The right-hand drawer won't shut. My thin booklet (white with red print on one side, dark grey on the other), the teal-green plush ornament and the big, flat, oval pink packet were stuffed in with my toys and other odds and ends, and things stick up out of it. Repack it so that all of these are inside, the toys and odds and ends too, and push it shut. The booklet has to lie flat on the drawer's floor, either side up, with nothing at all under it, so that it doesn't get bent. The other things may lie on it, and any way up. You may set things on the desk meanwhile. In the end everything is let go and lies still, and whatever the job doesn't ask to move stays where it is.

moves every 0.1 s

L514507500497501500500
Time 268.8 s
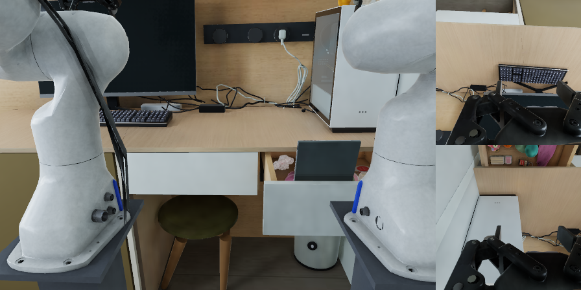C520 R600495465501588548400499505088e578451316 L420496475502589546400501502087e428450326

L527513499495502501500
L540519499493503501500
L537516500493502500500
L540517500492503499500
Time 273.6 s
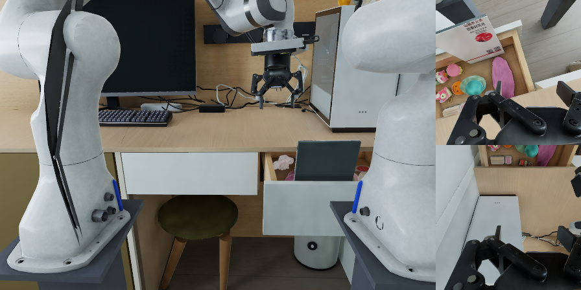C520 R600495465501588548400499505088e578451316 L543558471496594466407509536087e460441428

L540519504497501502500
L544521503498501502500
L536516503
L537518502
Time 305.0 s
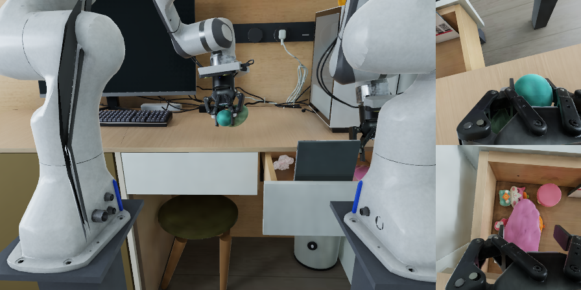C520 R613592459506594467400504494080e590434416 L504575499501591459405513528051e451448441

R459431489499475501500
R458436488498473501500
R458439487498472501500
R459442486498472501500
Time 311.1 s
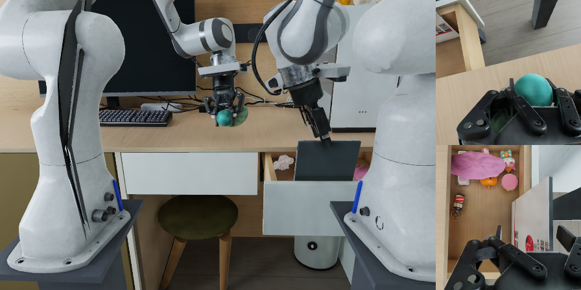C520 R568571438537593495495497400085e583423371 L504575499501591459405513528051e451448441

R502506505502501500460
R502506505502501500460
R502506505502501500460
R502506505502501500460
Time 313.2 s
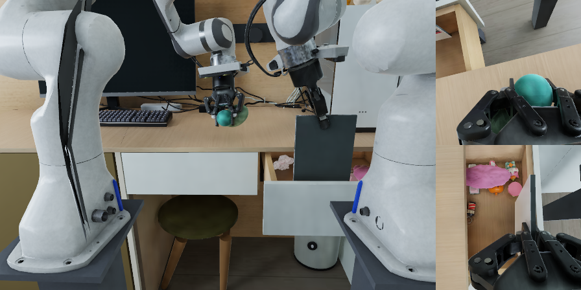C520 R569557445538592494487499401010e586424365 L504575499501591459405513528051e451448441

R498421516496517507491
R498441512494521508491
R498460510493523508491
R498478505492524508491
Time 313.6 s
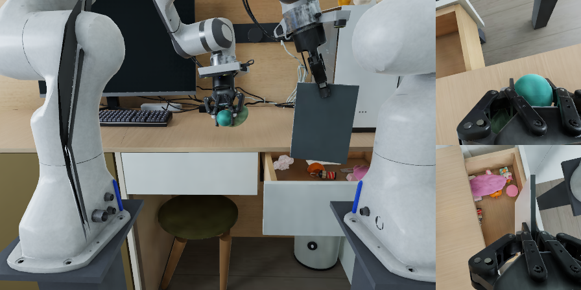C520 R570541450530594485467496406010e589425360 L504575499501591459405513528051e451448441

R497488503491526508491
R496493502491526507491
R495494502491526507491
R494494502492526507491
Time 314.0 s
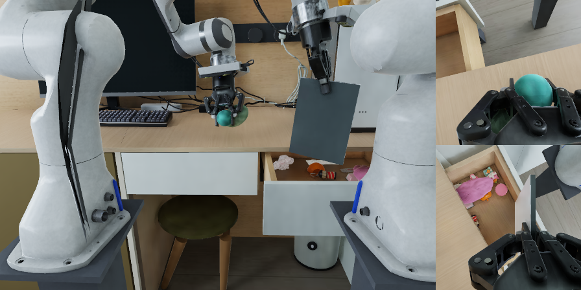C520 R571540452519595474444488418010e588424365 L504575499501591459405513528051e451448441

R493493502492527508491
R493493503492527508491
R493493503492527508491
R493494504492526508491
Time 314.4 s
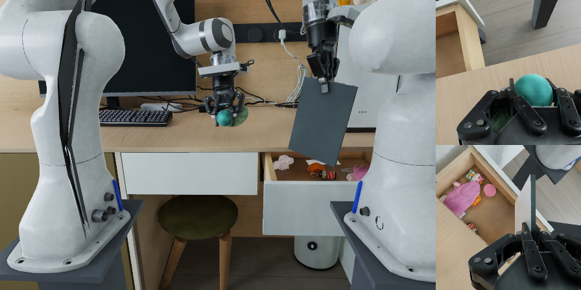C520 R571540453504594466425480436010e587424370 L504575499501591459405513528051e451448441

R493495504492526508491
R493495504492526508491
R492494504492526508491
R492494504493526509491
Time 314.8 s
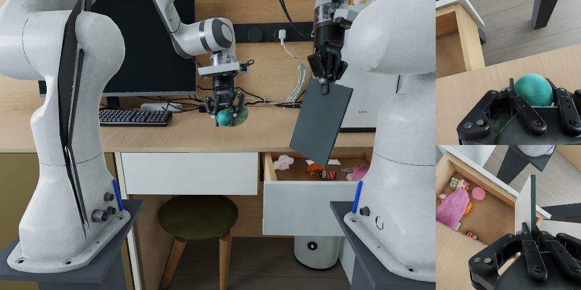C520 R572541455491592462414474456010e587423374 L504575499501591459405513528051e451448441

R492493504493526509491
R492493504493526509491
R491493505493526509491
R491493506493526509491
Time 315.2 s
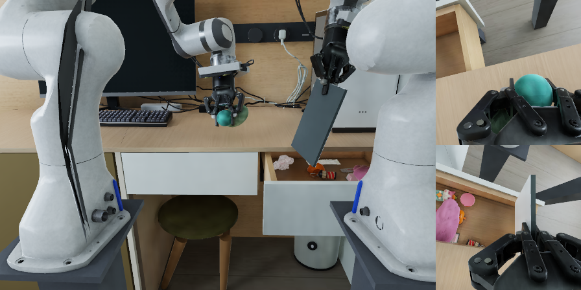C520 R572542457474589463407466486010e587423377 L504575499501591459405513528051e451448441

R491493506493526509491
R491492505495518507491
R490491503497511506491
R489490502499505505491
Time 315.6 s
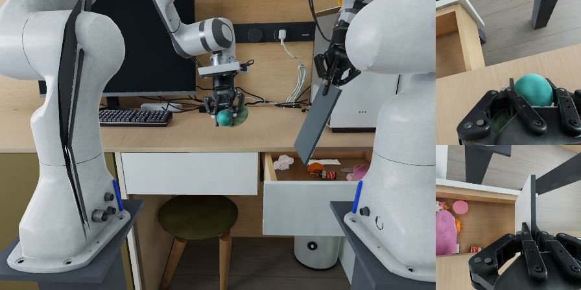C520 R573543458464586465407463504010e588423379 L504575499501591459405513528051e451448441

R488490501499502504491
R489490501499501504491
R489490501500501504491
R489490501500501504491
R489490500500501504491
R489490500500500504491
R490490500500500504491
R489490500500500504491
R489490500500500504491
R490490500500500504491
R490490500500500504491
R486505500500500505491
R482519501500500506491
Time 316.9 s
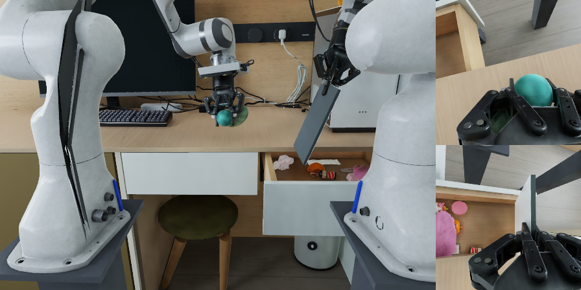C520 R572543458463586465408462506010e587423380 L504575499501591459405513528051e451448441

R479529501500500506491
R477538499500499506491
R476542498501498506491
R477539499501498507491
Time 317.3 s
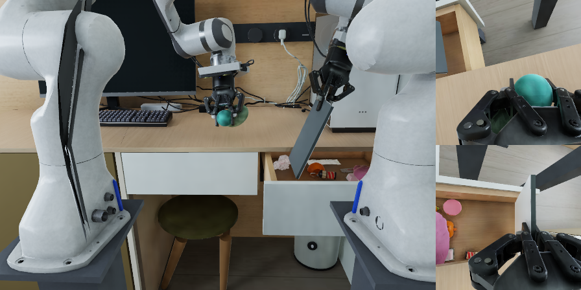C520 R569555458461585465408461507010e586424388 L504575499501591459405513528051e451448441

R477535498501498506491
R479529498501498505491
R480523499502498504491
R483514499502498504491
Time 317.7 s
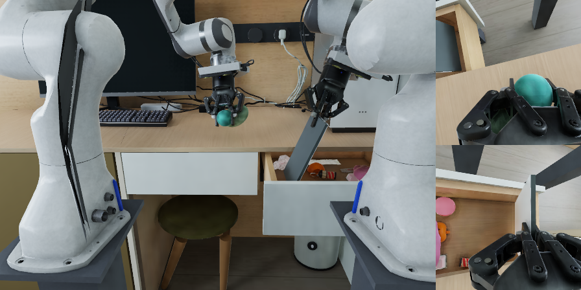C520 R566566457460584464409460507010e585425396 L504575499501591459405513528051e451448441

R484510499502499504491
R484507499502499505491
R484507499502499505491
R485506498502499504491
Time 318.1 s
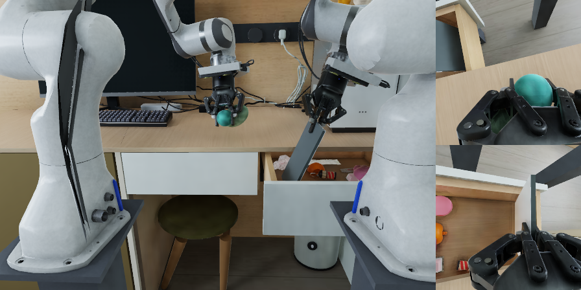C520 R565569457460584464409459507010e584426399 L504575499501591459405513528051e451448441

R485506498502498504491
R485506498502498504491
R485505499502499504491
R485504499502499504491
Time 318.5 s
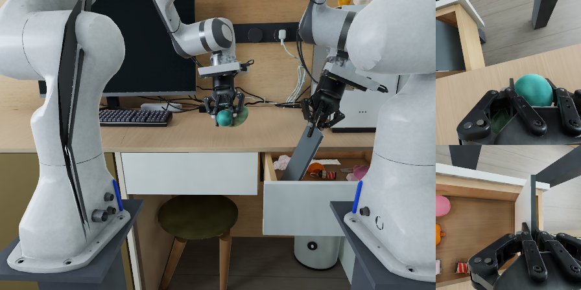C520 R564572457460584464409459507010e583427401 L504575499501591459405514528051e451448441

R486501499502499504491
R487499499502498504491
R488497499502499504491
R488496500502499504491
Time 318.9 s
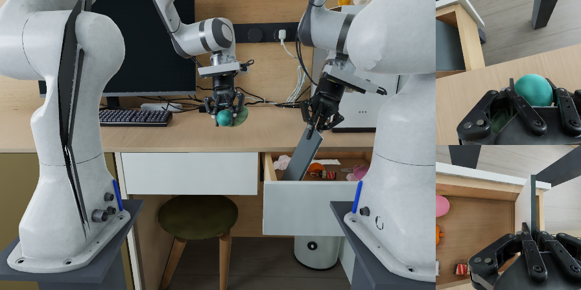C520 R564574457460584464409460507010e583427403 L504575499501591459405514528051e451448441

R488495500502499504491
R488495500502499504491
R488495500502499504491
R488495500502499504491
R488495500502499504491
R490496499502499504491
R493496498501499503491
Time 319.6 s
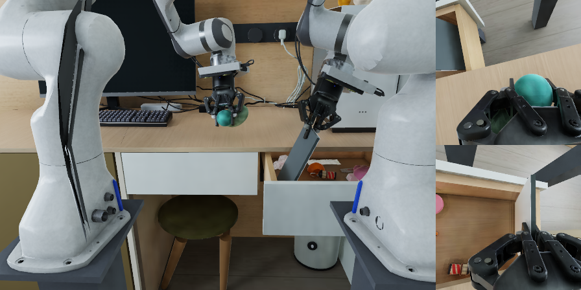C520 R561573457458584465410457506010e582427403 L504575499501591459405514528051e451448441

R497496498
R498496498
R498496498
R498496498
R499496498
R499497498
R499497498
R499497498
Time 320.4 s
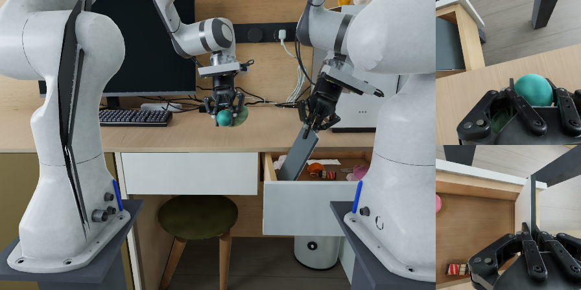C520 R561573457457583465410456505010e582427403 L504575499501591459405514528051e451448441

R499496499
R499496499
R499496499
R499497498
R499497498
R499497498
R499498499
R499498499
R500498499
R500498499
R498502499
R496506499
R496508499
R497510500
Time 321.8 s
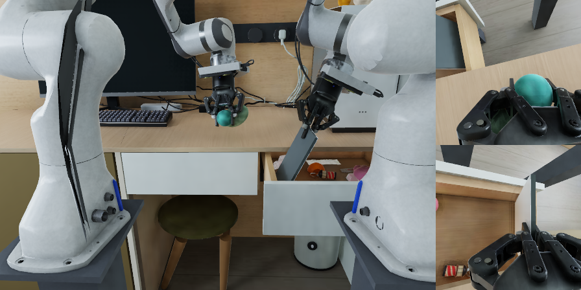C520 R560573456456583465411455506010e582427402 L504575499501591459405514528051e451448441

R499510501
R500509502
R501509503500500498514
R501508503500500498513
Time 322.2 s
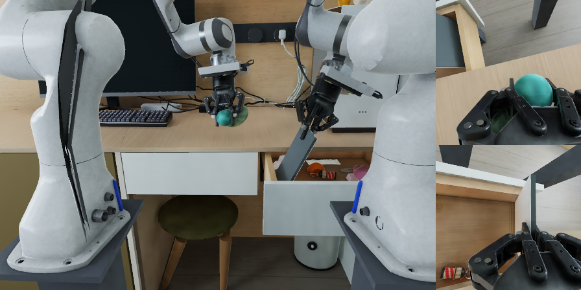C520 R559573456456583465411455506015e582427402 L504575499501591459405514528051e451448441

R502508503501500498513
R502508503
R502508503
R502507503
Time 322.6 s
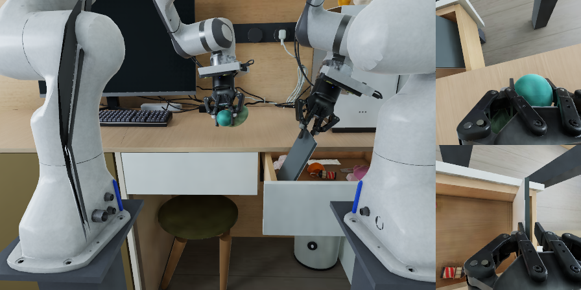C520 R559573456456583465411455506023e582427402 L504575499501591459405514528051e451448441

R502507503
R501507502
R501506502
R501506502
R501506502
R504512501499500499507
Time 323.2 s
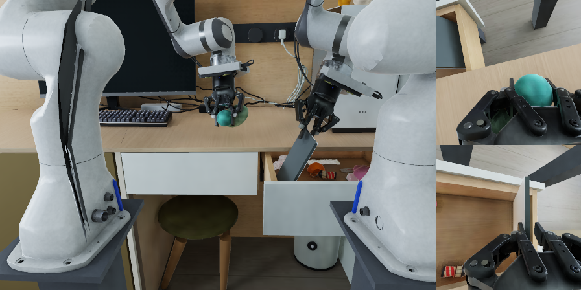C520 R559574456456583466411455505023e582427402 L504575499501591459405514528051e451448441

R506518501499500499506
R510519501499500499513
R514517501500499499507
R518515502500500500514
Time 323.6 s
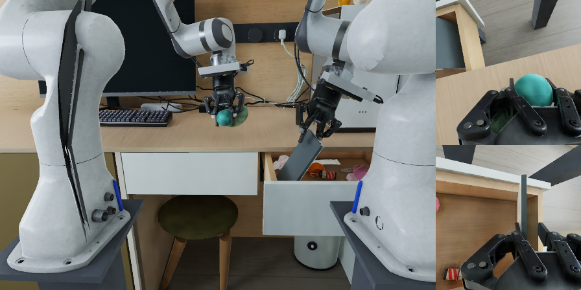C520 R561578456457584465410456505036e582428406 L504575499501591459405514528051e451448441

R521514503500500500510
R523517503500500500514
R524520503499500500508
R523524503499500500514
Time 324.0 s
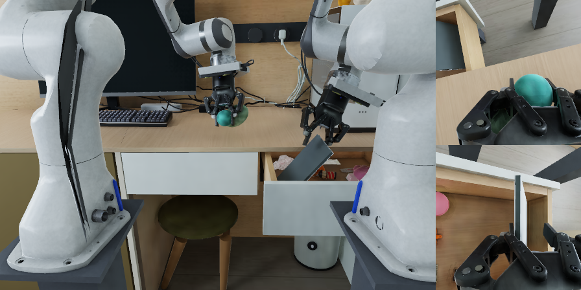C520 R566581455457584466410456505052e582430409 L504575499501591459405514528051e451448441

R522526503499500500507
R521529504499500500513
R520531503499500500507
R518532504499500500513
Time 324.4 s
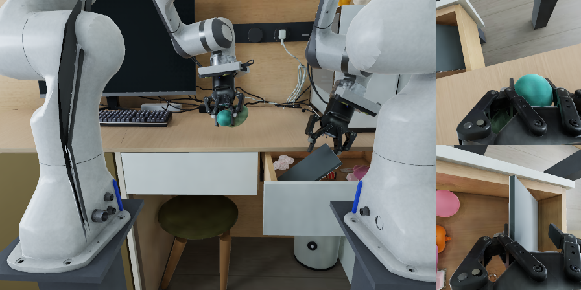C520 R571588455457584466410456505067e582433416 L504575499501591459405514528051e451448441

R517533504500500500507
R515533504500500500514
R513533504499500500507
R512532504499500501506
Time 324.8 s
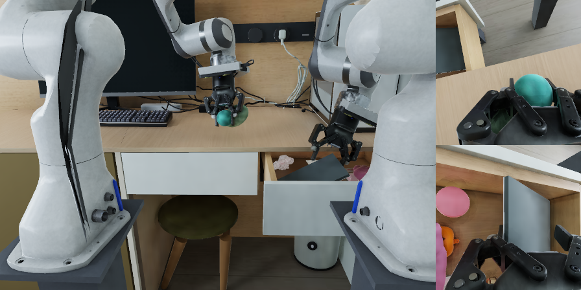C520 R575596454458584466410457505081e583437423 L504575499501591459405514528051e451448441

R512531505
R511530505
R510529505
R509526505
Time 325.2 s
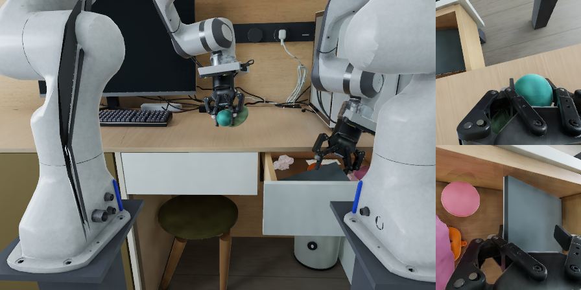C520 R577603454457584466410456506081e583442429 L504575499501591459405514528051e451448441

R507524505
R508518505
R508512505
R510508505
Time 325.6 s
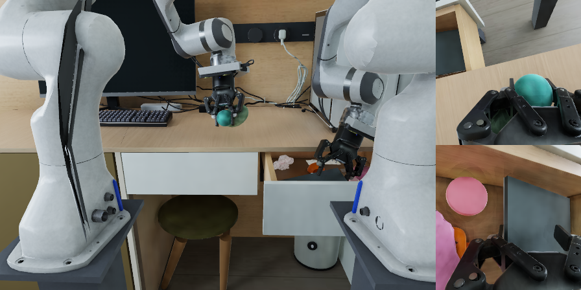C520 R579608454457583465410456506081e584445433 L504575499501591459405514528051e451448441

R510505504
R511504504
R512503503
R513504502
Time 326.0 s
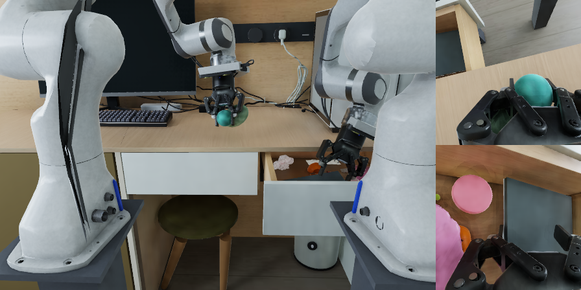C520 R581608455457584466410456506081e585446434 L504575499501591459405514528051e451448441

R514504501
R512504500
R510503500
R508503500
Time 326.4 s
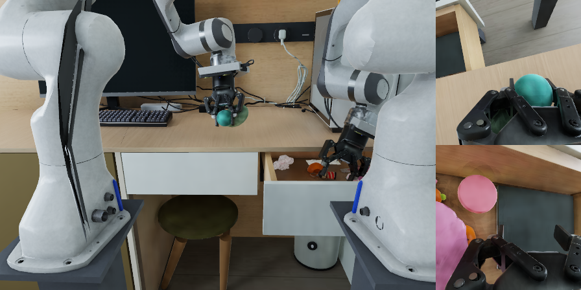C520 R583608455457584467410456506081e586446434 L504575499501591459405514528051e451448441

R507503500
R507503500
R507503500
R507503500
R506503499
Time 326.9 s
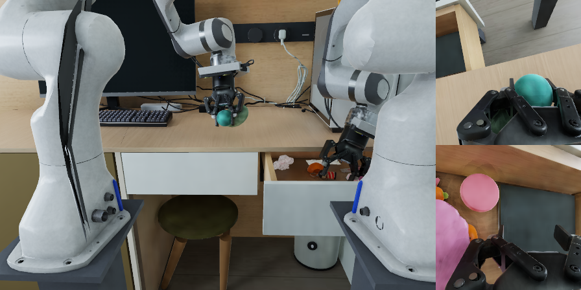C520 R584608455457584466410456506081e586446434 L504575499501591459405514528051e451448441

R504502499
R502501499
hold
R499499499
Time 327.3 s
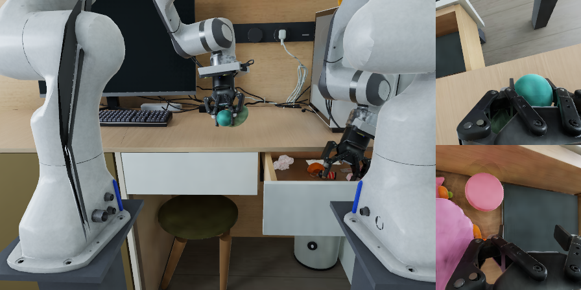C520 R585609455457584466410456506081e587447435 L504575499501591459405514528051e451448441

R499498498
R499498498
R500498499
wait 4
R498485501 L513499493
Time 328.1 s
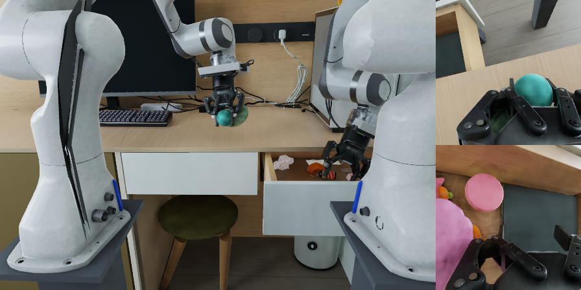C520 R585609455457583465410456505081e587447435 L504575499501591459405514528051e451448441

R496472503 L526498485
R494459506 L538496478
R494462506 L532498482
R494457505 L534498481
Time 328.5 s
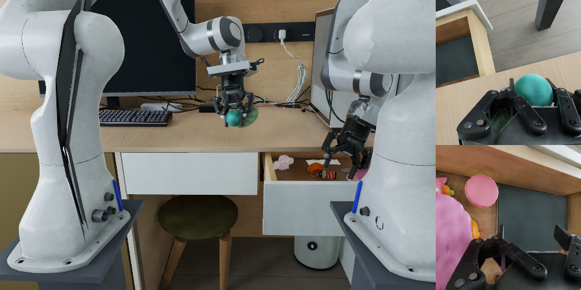C520 R585601458456583465411454504081e587443430 L513574493501591458406515529051e453448440

R495455501500502497500 L535497482501498502490
R496451500500502497500 L540497480501497501490
R495461499500502497500 L532498486501497501490
R499460500502502494500 L534498485502497501490
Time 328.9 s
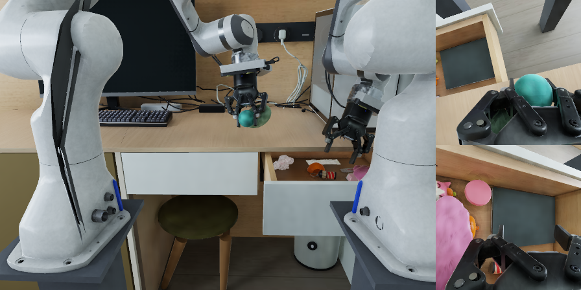C520 R586590460457583465410456504081e587436421 L522572487500590457405514529051e456448438

R504459500502502491500 L535499484502497501490
R507455501503503489500 L541499481502497501490
R503463500503503491500 L533500486
R504462500503503491500 L535502483
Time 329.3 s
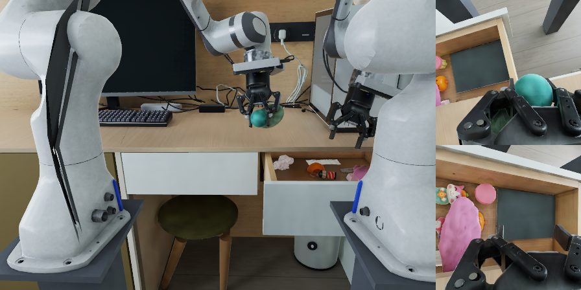C520 R590580461465588467407464503081e587431411 L532571481500590457405513529051e459448437

R506462500503503491500 L535503481
R510459501503503489500 L539504477
R505467501503503492500 L532504483
R505465501504503492500 L532505479
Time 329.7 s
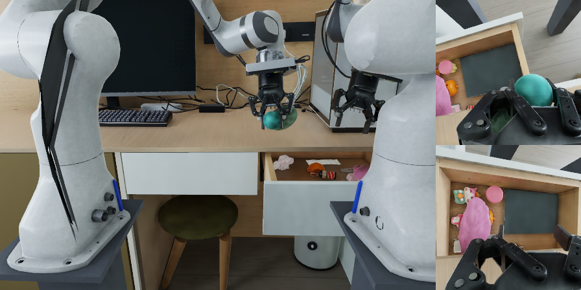C520 R594571463473591469404473503081e588427401 L540571474499590457405513529051e463448435

R507463501504503491500 L532505476
R510459503504503489500 L535506471502497499490
R505467502503503492500 L528506478
R506466503504503492500 L526507474
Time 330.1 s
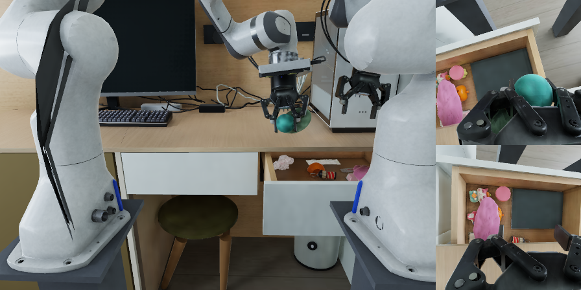C520 R598562464481594471402481503081e588425393 L548571466500590457405514529051e465449434

R509464504504503491500 L525508471502498500490
R512460505504503489500 L526509465502497500490
R508467504503503492500 L521508472502497500490
R509464506504503492500 L520514472502497500490
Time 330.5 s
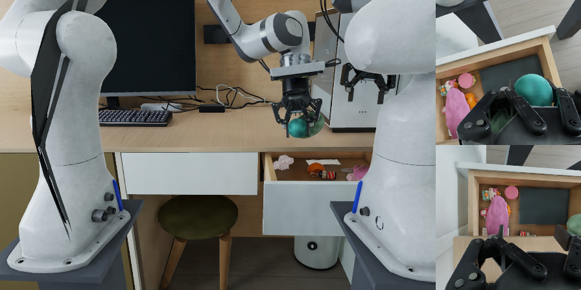C520 R603553466489596473401489503081e589424385 L555572458500590457405514529051e468449432

R511462507504503491500 L520520473502497500490
R513460508504503489500 L521525472502497500490
R507469506503502492500 L518536477502497500490
R501480504502502495500 L514545485502497500490
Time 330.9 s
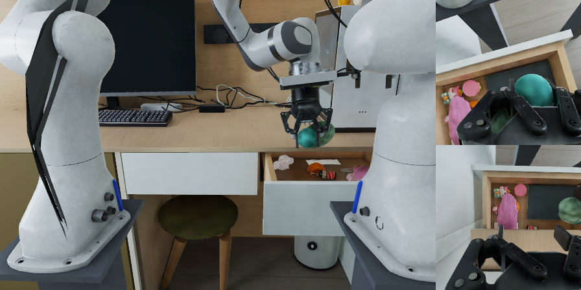C520 R608542468497597476400498504081e589423378 L561578449500590457405514529051e472452432

R497490502502502497500 L510544493502497500490
R496496501 L506548499502498501490
R495498501 L505550504503498501490
R494498501 L506539506503499501490
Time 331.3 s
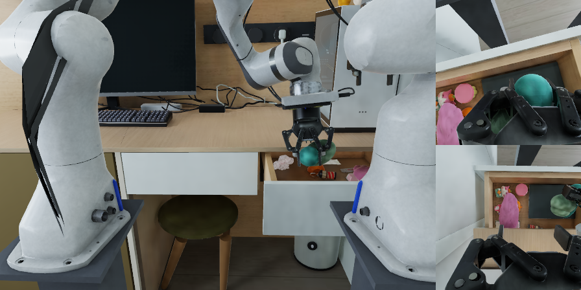C520 R609541468498597477400499505081e589423377 L562591446501589455405514527051e476458435

R494498501 L507539507504500500490
R494498501 L507539507504500500490
R495498501 L506540507505501500490
R497499500 L505540507505501500490
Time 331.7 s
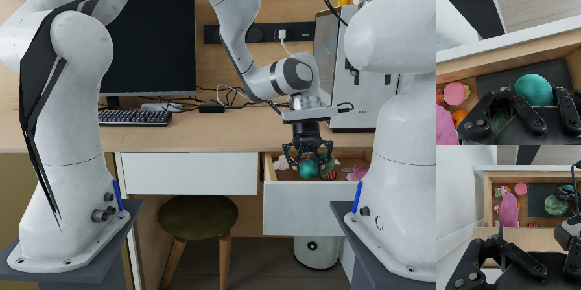C520 R608541468499597477400500506081e588423377 L562599446501589455404514525051e479463437

L504536507505502500490
L504532507504502500490
R500501498 L504525507504502500490
R500501499 L504520507505502500490
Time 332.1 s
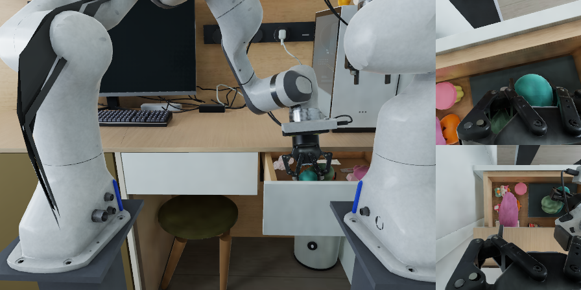C520 R607540468499597477400501506081e588423376 L562608446501589455404514525051e481469439

L504514507505502500490
L503510507505502500490
L503507507505502500521
L502506507505502500521
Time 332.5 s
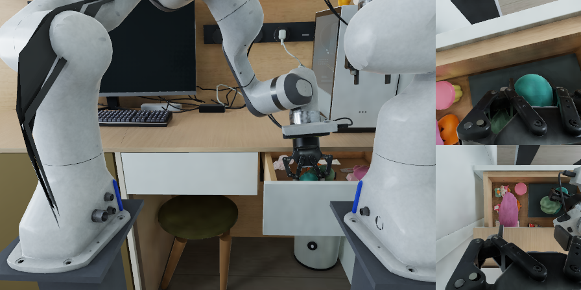C520 R607540468499597477400501506081e588423376 L563610446501589455404514525054e482471440

L501506506505502500521
L501506506505502500514
L501507506505502500500
L501507506505502500500
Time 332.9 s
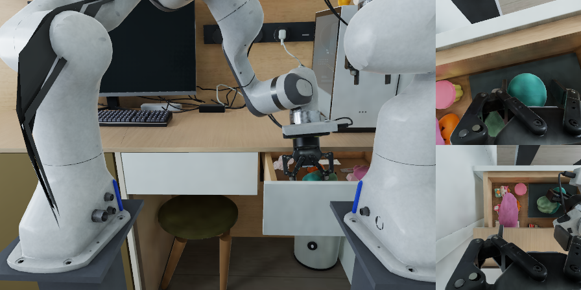C520 R607540468499597477400500506081e588423376 L563610447502589455404514525072e482471440

L500507506505502500500
L500507505505502500500
L500507505505502501500
L500507505504502501500
L500506505504502501500
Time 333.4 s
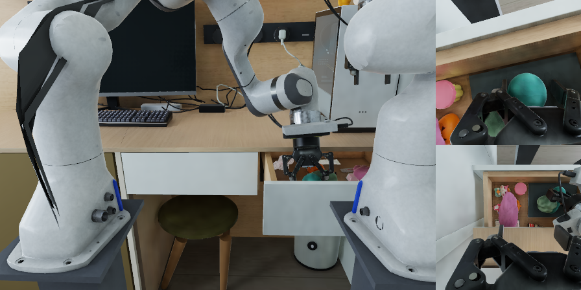C520 R607540468499598478400500506081e588423376 L563610447502589455404515525072e482470439

L500506505504502501500
L500491506504502501500
L500477508504502501500
L499462508504502501500
L497464506504502501500
L494458501504501501500
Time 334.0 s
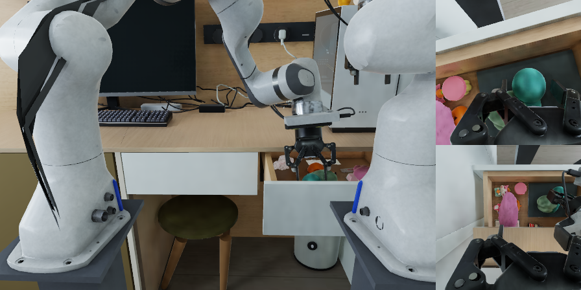C520 R607540468499598478400500506081e588423376 L565602449502590457405515527072e481467438

L489456496504501502500
L486454491503500502500
L480460484510500501486
L476466477518499500486
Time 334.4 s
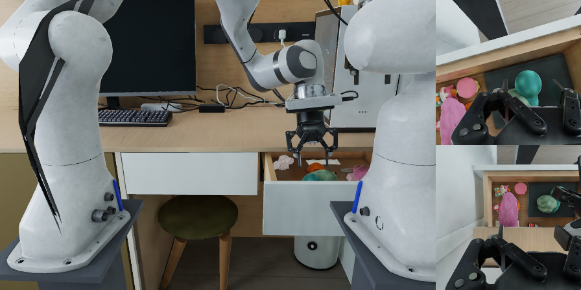C520 R607540468499598478400500506081e588423376 L565591448502592460405515529064e478458433

L470476468524499499477
L465483461529500499487
L461486459531501499476
L459486460531500499486
